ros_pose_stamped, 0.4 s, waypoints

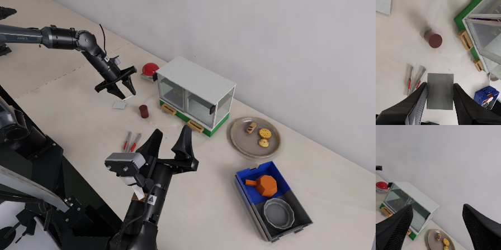R 222 -206 339, 90 43 12, 31 -80 52, 74. L 337 137 170, 20 -40 -90, 72 -57 41, 39. Camera 44 -403 698, 48 40 -78, 65 -76 0
right_pose: {position: {x: 0.2217, y: -0.2059, z: 0.3389}, orientation: {x: 0.585, y: 0.317, z: 0.746, w: 0.038}}
right_gripper: {position: 0.0742}
left_pose: {position: {x: 0.3367, y: 0.1366, z: 0.1700}, orientation: {x: 0.885, y: 0.406, z: 0.007, w: 0.229}}
left_gripper: {position: 0.0391}

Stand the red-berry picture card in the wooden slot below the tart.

right_pose: {position: {x: 0.1793, y: -0.1129, z: 0.3394}, orientation: {x: 0.454, y: 0.505, z: 0.729, w: -0.083}}
right_gripper: {position: 0.0752}
left_pose: {position: {x: 0.2381, y: 0.0384, z: 0.2657}, orientation: {x: 0.827, y: 0.355, z: -0.100, w: 0.423}}
left_gripper: {position: 0.0334}
